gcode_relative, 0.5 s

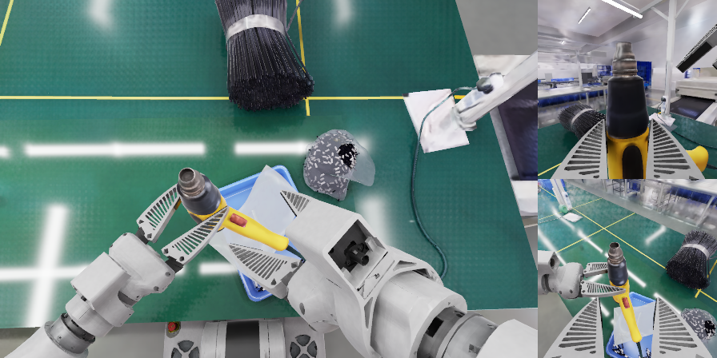R 496 -47 432, 48 47 -74, 70 -71 1, 89. L 559 46 336, 75 -66 -8, -66 -75 0, 70. Camera 423 -32 834, 32 -6 -95, -4 -100 5

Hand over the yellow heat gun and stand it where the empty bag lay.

T1 G91 G1 X0.2 Y0.2 Z0.1 A0.0 B0.0 C0.0 S90.1
T2 G91 G1 X9.6 Y67.6 Z15.3 A0.1 B0.0 C5.5 S58.9
